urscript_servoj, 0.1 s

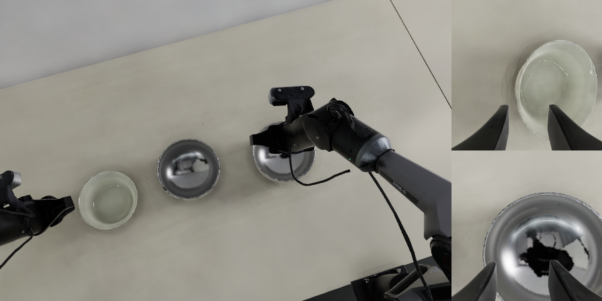R joints 19 97 -63 4 43 26, 351 -183 119, 28 14 -95, -18 -97 -19, 39. L joints 15 100 -59 -40 51 38, 356 278 110, 27 -43 -86, -3 -90 44, 30. Camera 110 16 884, 32 -10 -94, -31 -95 0
servoj([0.3233, 1.7010, -1.0989, 0.0622, 0.7486, 0.4506]) # right
rq_move(153) # right
servoj([0.2702, 1.7473, -1.0314, -0.6987, 0.8817, 0.6607]) # left
rq_move(178) # left

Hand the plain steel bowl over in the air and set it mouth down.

servoj([0.1968, 1.6448, -1.0150, 0.1398, 0.7268, 0.2557]) # right
rq_move(152) # right
